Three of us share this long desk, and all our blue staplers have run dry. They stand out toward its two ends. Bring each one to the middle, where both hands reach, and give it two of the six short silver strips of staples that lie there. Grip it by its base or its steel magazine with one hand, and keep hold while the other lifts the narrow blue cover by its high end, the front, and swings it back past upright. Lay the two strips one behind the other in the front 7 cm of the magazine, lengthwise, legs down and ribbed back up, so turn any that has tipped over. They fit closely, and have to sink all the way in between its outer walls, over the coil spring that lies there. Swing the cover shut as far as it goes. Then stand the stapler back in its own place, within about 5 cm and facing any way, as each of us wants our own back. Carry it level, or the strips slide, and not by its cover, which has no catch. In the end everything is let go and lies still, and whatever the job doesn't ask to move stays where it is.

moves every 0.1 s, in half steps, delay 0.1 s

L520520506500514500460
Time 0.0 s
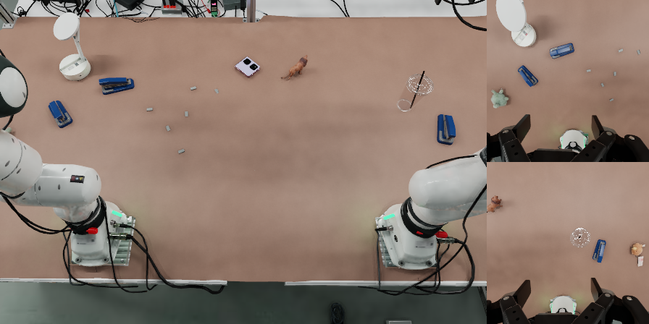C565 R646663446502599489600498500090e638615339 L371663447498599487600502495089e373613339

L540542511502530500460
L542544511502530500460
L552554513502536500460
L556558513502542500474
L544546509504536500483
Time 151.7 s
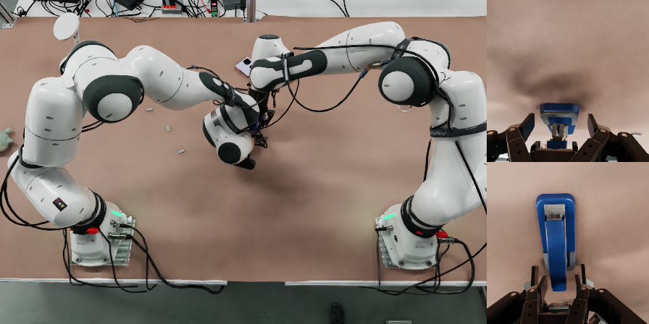C565 R506772409487590459595500470045e600651378 L506782412520575563405500530080e421641365

hold
R500496500
R502498498
R502498498
R504498498
R504500498
R504500498
R504500498
R504500498
R504500498
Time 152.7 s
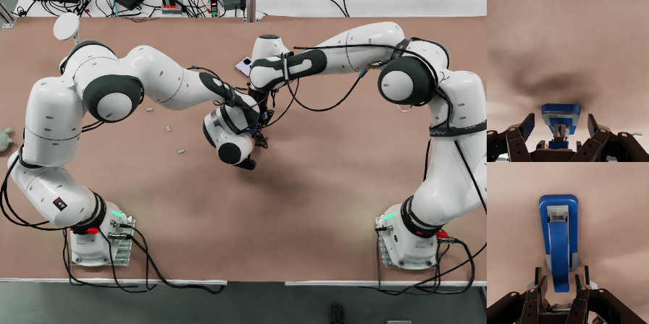C565 R505772410486590458595501470045e600651379 L506782412520575563405500530080e421641366

R504500498
R504500498
R504500498
R504500498
R504498498
R504498498500500498460 L500500500500500500460
R504498500500500498460 L500500500500500500460
R502498500500500498460 L500500500500500500460
R502498500500500498470 L500500500500500500460
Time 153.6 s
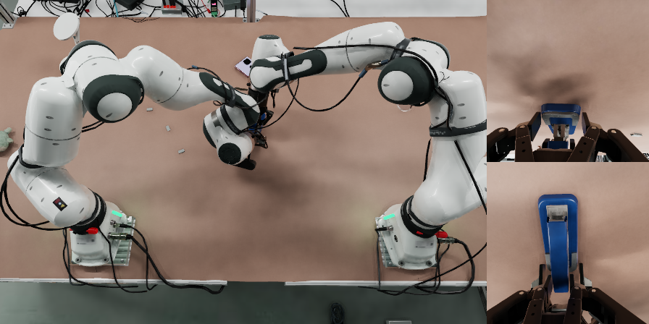C565 R505772409486590458595500470028e600651379 L506782412520575564405500530060e421641366

R502498500500500498475 L500500500500500500460
R502498500500500498475 L500500500500500500460
R502498500500500498475 L500500500500500500460
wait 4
R502492500
R504484502
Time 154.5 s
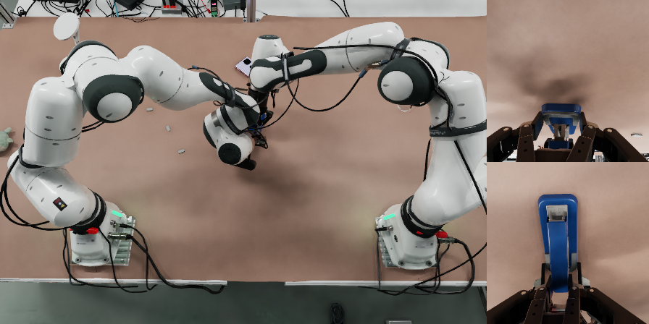C565 R506772409487590458595500470025e599651378 L506781412520575563405500530057e421642366

R504474506
R504464510
R504450516 L496502500
R504442522 L494504498
R506434532 L492506496
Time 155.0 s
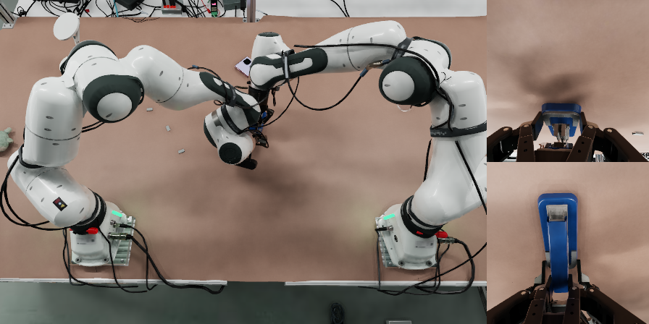C565 R506769410488590458595499470025e600650378 L507781413520574564405501530057e421641365

R511432540 L492506496
R513434550 L492506494
R517438558 L492506494
R521446568 L492506494
R523452574 L492506494
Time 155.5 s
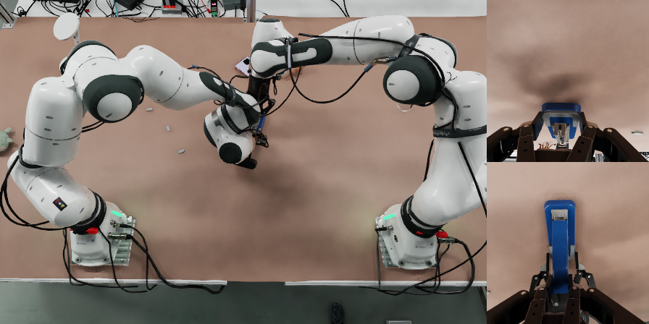C565 R507759414489590458596498471026e601648377 L507781413520574564405500530057e421642366

R525462578 L494504492
R527472582 L494502494
R527484586 L494502494
R527494588 L494502494
R523506588 L494502496
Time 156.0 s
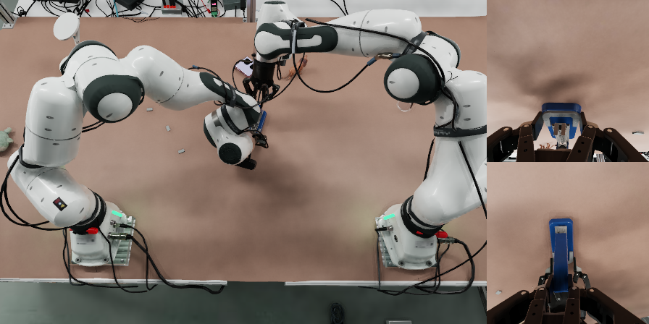C565 R511752425488590458595498469026e602648378 L507781413520574564405500531057e421642366

R523514590 L494502496
R521524588 L494502496
R521530586 L494502496
R519532578 L494502496
R517534574 L494502496
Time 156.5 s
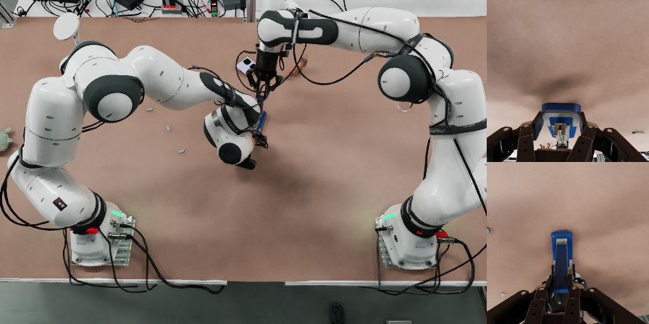C565 R514751433488589456595498470025e602654382 L507781413520574564405499531057e421642366

R517534570506500504490 L494502494
R515534564506498504490 L496502494
R515532560506498502490 L496502494
R515532558 L496500494
R515532558 L496500496
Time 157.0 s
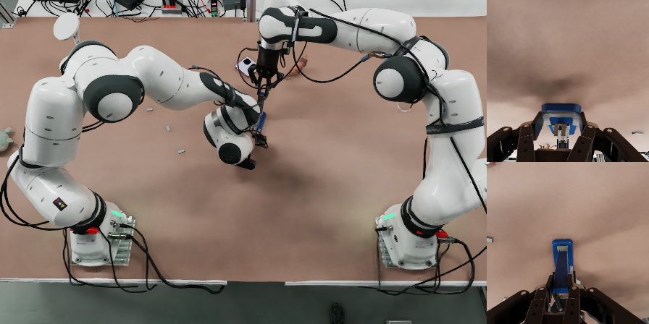C565 R515753438487589456595498469025e602658384 L507781413520574564405499531057e421642366

R515534558506498502490 L496500496
R513532552506498504490 L496500496
R513530548506498504490 L496500494
R513528544506498502490 L496500494
R511526542506498502490 L496500494
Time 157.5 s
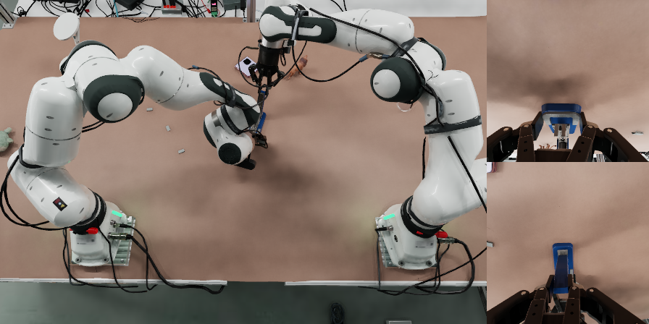C565 R516754440487589456595498469025e601660385 L507781413520574564405499531057e421642366

R511526540506498502490 L496500494
R511526540506498502490 L496500494
R509524536504498502490 L496500494
R504522526 L496500494
R502516514 L496500494
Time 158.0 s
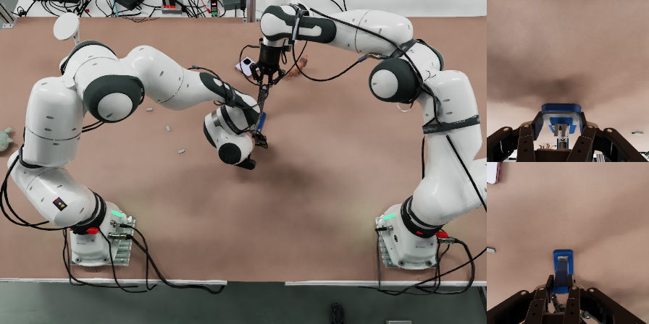C565 R517756444487590458595499470025e601662386 L507781413520574564405499531057e421642366

R498508502 L496500494
R494502490 L496500494
R492498486 L496500494
R492496484 L496500494
R492496484 L496500494
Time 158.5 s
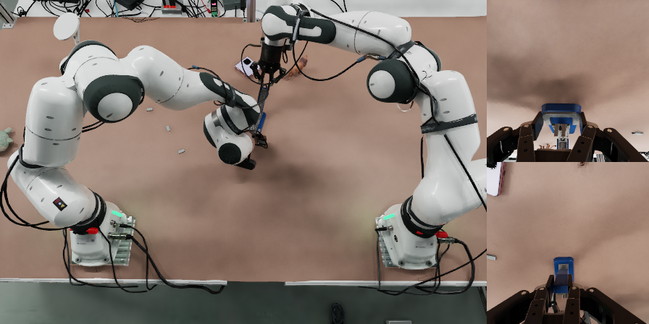C565 R518758447487590459595500470025e601665387 L506781413520574564405499531057e421642366

R492496484 L496500494
R492498484 L496500494
R492498484 L498500496
R494498486 L498500496
R494498486 L498500496
R494498486 L498500496
R498498494498500502521 L500500498498498498524
R502500502498500502521 L502500502498498498524
R504498502498500502521 L502498502498498498524
R504496504500500502515 L504494504500498498518
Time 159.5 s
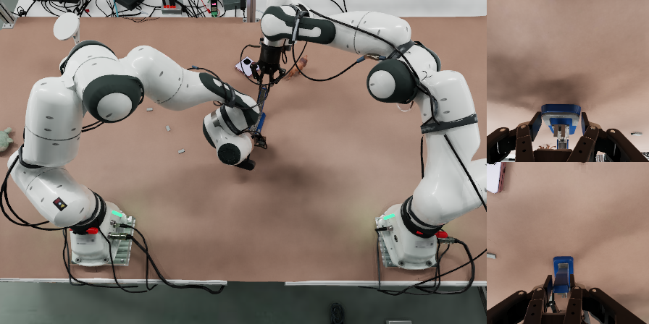C565 R518758446488590458596499470037e601665387 L505782412520575564405499531069e421641365

R506478512 L504474488500498496505
R508460516 L504456470
R510434518 L499442450502496494500
R512410520 L493430436502496494500
R530408504506504500495 L475426454500478496460
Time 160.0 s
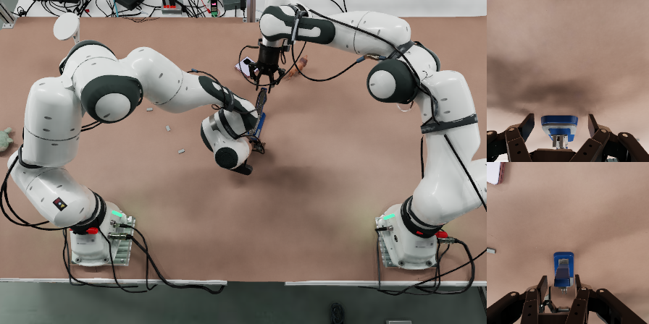C565 R517756444488589457596500472046e601663387 L503783406520576561405498532081e420640364

R548418487510506498495 L458426477500462498460
R567448463514506496495 L454432499498456498460
R583476447516506496500 L456440507498456498468
R595496435518508494500 L460446509498460498484
R583498449514506496500 L476454508500472498492
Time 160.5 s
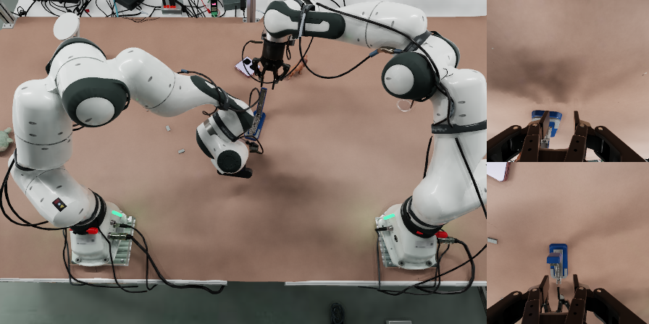C565 R521747440490592463596500473040e605651381 L495777400506579561401498512036e417634359

R585500449514506498492 L476456504498472496500
R585500451516506498492 L472454504496468496500
R589504449518506500492 L468452504496464496500
R575498463516506500500 L478452506498472496500
R577496461516506500500 L478452506498472496500
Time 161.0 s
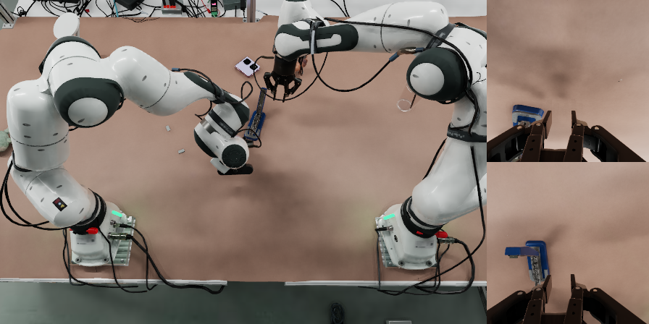C565 R532752429494595470596498473033e611636371 L488775400495581558400498494033e415631357

R579496459518506500500 L474452504498468496500
R585502453520506500500 L468452504496464496500
R574496467518506502500 L480456504498472496500
R578496465518506500500 L480456508498472494500
R579496463520506500500 L476456508496468492500
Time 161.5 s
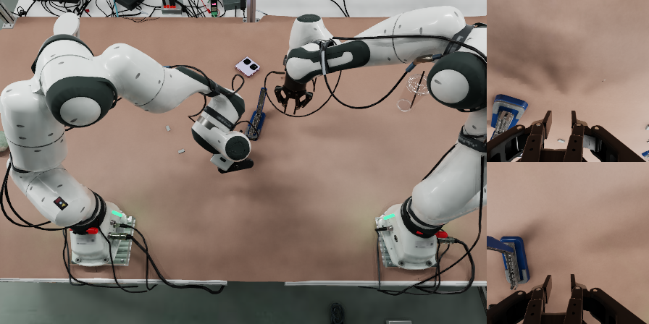C565 R542756418496597477596498473032e615627361 L482773400485583553403497477033e412629356

R585500457520506500500 L472456510494464492500
R572494471518506500500 L480456510496472492500
R574494467518506500500 L482458516494472492500
R576496467520506500500 L482460520492470490500
R583500459522508500500 L480462524490468490500
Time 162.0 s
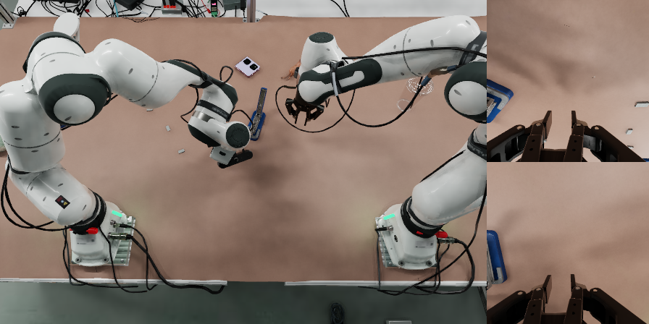C565 R552760409498599484596498473032e619622352 L475772402478586546408498461033e409628357

R570494473520508500500 L490464522492476490500
R572492469520508498500 L496466530488478488500
R574492467522508498500 L501470538484478484500
R579496461524508498500 L501470550482476482500
R566492473522508498500 L507470546486484484500
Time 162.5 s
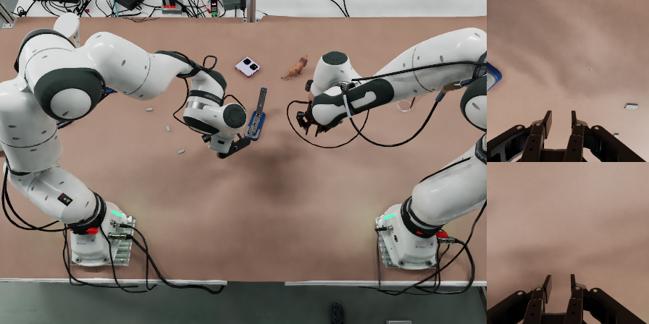C565 R562764399500600491596498474032e621618343 L470771406475591534416497446033e406627358

R548484489518508500500 L513474562484484480500
R528474508514510502500 L521478576480484476500
R516472520512510502500 L525480578480484476500
R510474522510510502500 L525486594478484474500
R510476522510508502500 L529494598474484472500
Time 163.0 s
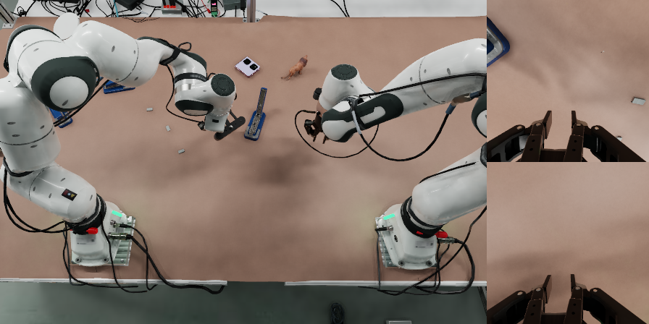C565 R567765394501600496596498473032e623616337 L466770416481596520422498437033e401627363

R512480518508506502500 L535500592476484472500
R512484512506504502500 L537502597474484470500
R510492506 L539504599474482468500
R504498502 L541500593476484468500
L539498601478484468500
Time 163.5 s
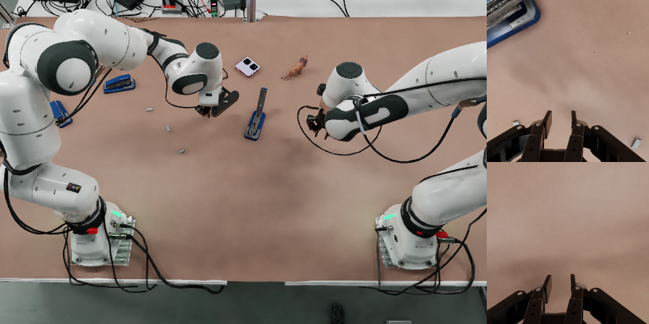C565 R569762397500600501595500470032e624615333 L465773431493600503429497429033e395632373

R496504498 L537498599478484468500
R494504498 L537494595478484468500
R494504498 L535490574484488476500
R496504500 L535488564486490478500
R496504500 L535484556488492480500
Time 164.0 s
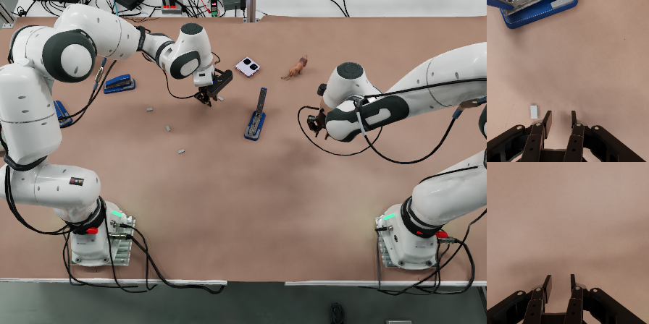C565 R569762397500600501596500470032e625615333 L465776445508599491436498423033e389641384

R496504500 L535480552488492480500
R496504500 L529478552490494482500
R496504500 L527478548490494482500
R496504500 L527478544492494484500
R496504500 L527478540492496484500
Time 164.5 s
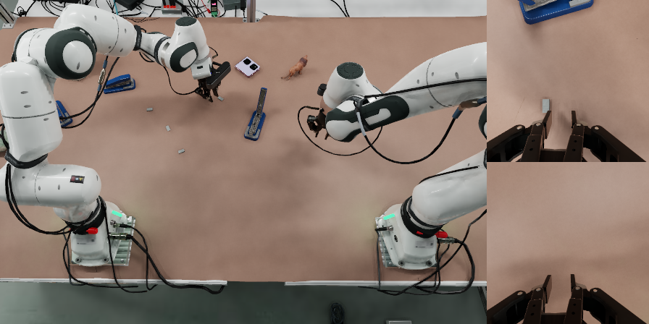C565 R569762397500600501596500470032e625615333 L466777451515598486439498421033e386646389

R496504500 L527478540494496484500
R496504500 L525478540494496484500
R496504500 L525478536494496486500
R496502500 L522476530494496488500
R496502502 L524476524496498490500
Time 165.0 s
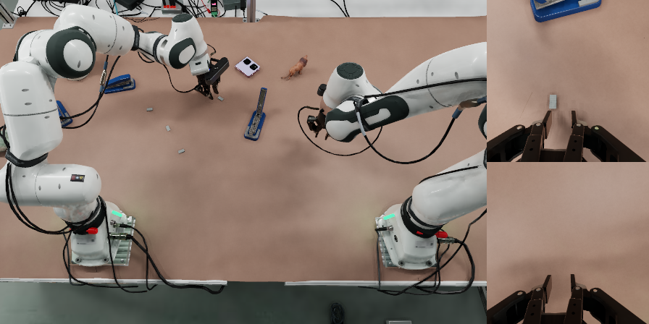C565 R569762397500600501596500470032e625615333 L466778455519597484441498419033e385649392

R496500502 L524474522498498490500
R496500502 L524472520498500490500
L522472520498500492500
L516478518498500494500
L510486514
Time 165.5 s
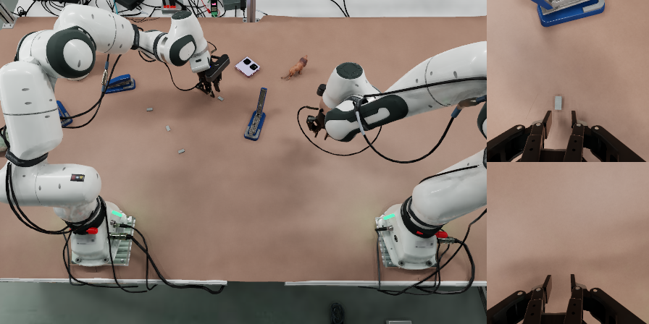C565 R569763397500600500595501470032e624615334 L468775456522596483441499419033e384650392

L506496506
hold
L502504498
hold
hold
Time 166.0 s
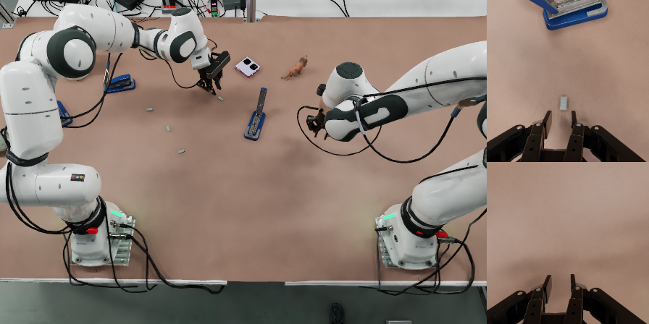C565 R569763397499600500595501470032e624615334 L470775458523596482441499419033e384651393

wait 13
L502508494500500500507
L508518490500502500507
L514526486500502500507
L516532484
L514534486
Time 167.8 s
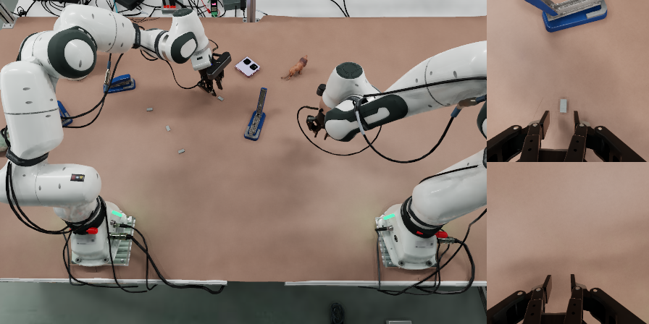C565 R569763397499600500595501470032e624615334 L471775457523596482440499420039e385651393

L508536494
L502538500
L500536504
L498532504
L500530504
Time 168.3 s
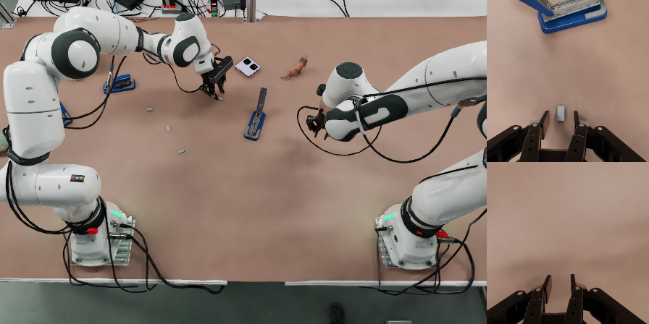C565 R569763397499600500595501470032e624615334 L472778455523595481440498420039e386653394

L500526506
L500526506
L500524506
L500524506
L500524506
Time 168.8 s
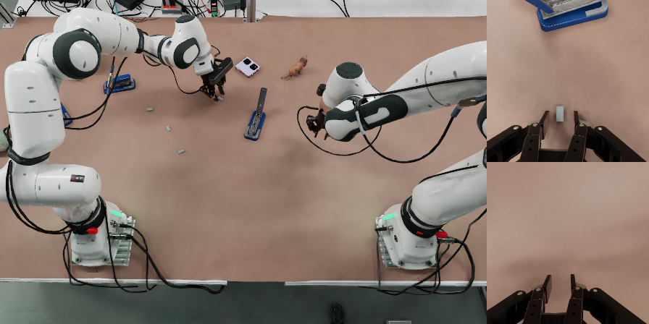C565 R569763397500600500595501470032e624615334 L472780455524595480440498420039e386654394

L500524506
L500522506
L500520508
L500520508
L500518506
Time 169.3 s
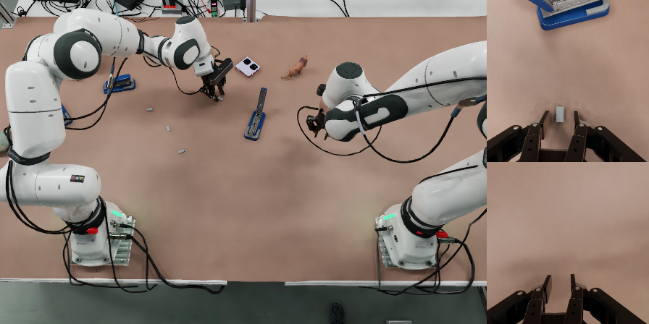C565 R569763397500600500595500470032e624615334 L472781455524595481441499420039e386654394

L500512504
L500506504
hold
hold
L500502502500500500461
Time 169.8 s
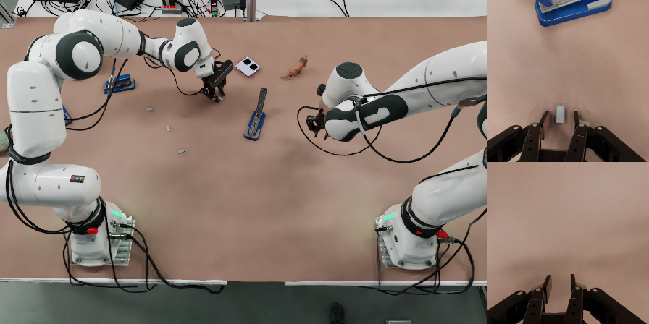C565 R569763397500600500595500470032e624615334 L472783455523596482440500420039e386655395

L500502502500500500461
L500502502500500500461
L500504498500500500477
L500504498500500500490
L500504498500500500490
